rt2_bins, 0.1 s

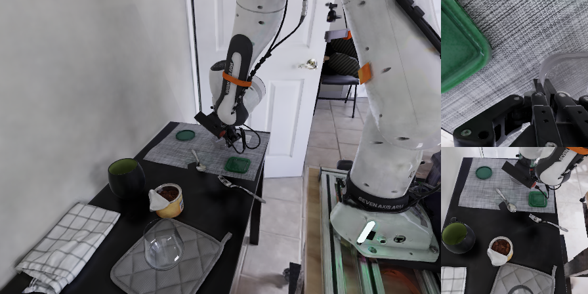R 432 -308 31, 2 -25 -97, 82 -55 16, 3. Camera 184 503 559, 28 -79 -54, -95 -31 -4

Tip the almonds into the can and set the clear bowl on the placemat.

0 128 128 128 129 128 128 177
